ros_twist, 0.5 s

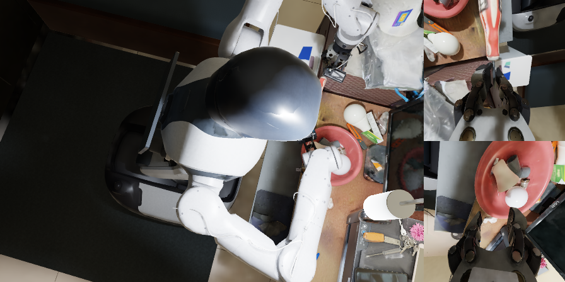R 360 47 135, 19 23 -95, 83 49 28, 55. L 307 376 209, -4 -25 -97, -99 17 0, 6. Camera 51 -291 1393, -7 24 -97, 97 26 0

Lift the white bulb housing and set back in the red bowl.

right_twist: {linear: {x: -0.010, y: 0.111, z: -0.056}, angular: {x: -0.29, y: -0.16, z: 0.96}}
right_gripper: {position: 0.056}
left_twist: {linear: {x: 0.000, y: 0.000, z: 0.000}, angular: {x: 0.00, y: 0.00, z: 0.00}}
left_gripper: {position: 0.000}
